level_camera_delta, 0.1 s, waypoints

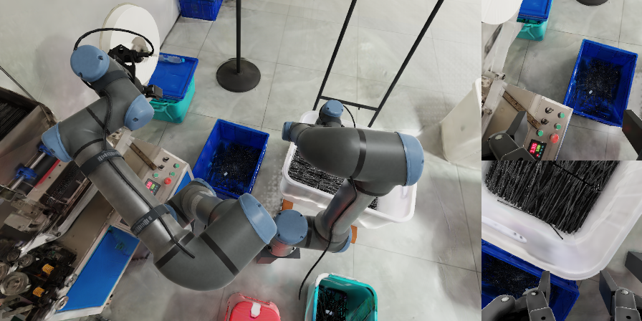R 365 1056 615, 0 100 1, 14 1 -99, 49. L -313 654 576, 2 88 48, 100 -1 -2, 87. Camera 1778, 2 89 46, 100 -2 0

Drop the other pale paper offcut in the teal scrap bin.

R397468511500494500499
